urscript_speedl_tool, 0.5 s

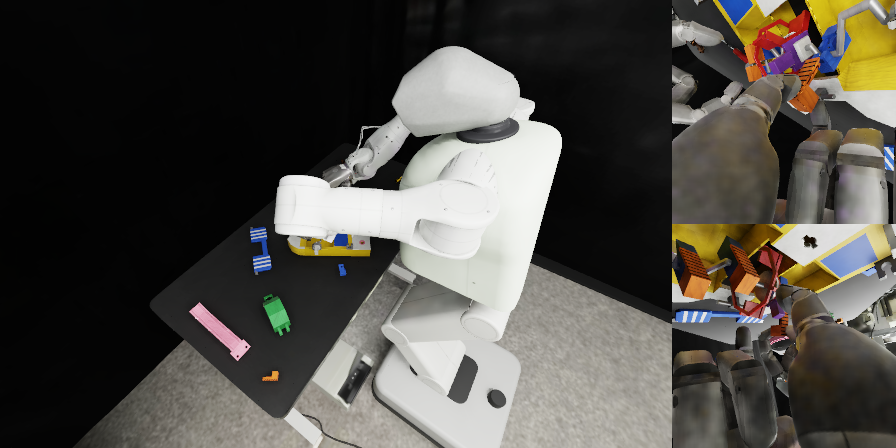R -34 823 853, -29 90 -33, 96 29 -7, 40, tips -49 -72 199, -47 -123 200, -24 -79 96, -4 -83 91, 16 -88 80. L -92 831 758, 24 84 50, -96 29 -2, 18, tips -42 81 195, -42 108 195, -25 76 100, -5 79 94, 14 83 85. Camera 935, 0 74 67, 100 0 0

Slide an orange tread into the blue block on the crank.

speedl(in_tool([0.014, 0.002, -0.001, 0.05, 0.08, -0.08]), a=5) # right
rq_move(148) # right
set_thumb([0.000, 0.000, 0.000]) # right
set_index([0.000, 0.000, 0.000]) # right
set_middle([0.000, 0.000, 0.000]) # right
set_ring([0.000, 0.000, 0.000]) # right
set_little([0.000, 0.000, 0.000]) # right
speedl(in_tool([0.000, 0.000, 0.000, 0.00, 0.00, 0.00]), a=5) # left
rq_move(255) # left
set_thumb([0.000, 0.000, 0.000]) # left
set_index([0.000, 0.000, 0.000]) # left
set_middle([0.000, 0.000, 0.000]) # left
set_ring([0.000, 0.000, 0.000]) # left
set_little([0.000, 0.000, 0.000]) # left
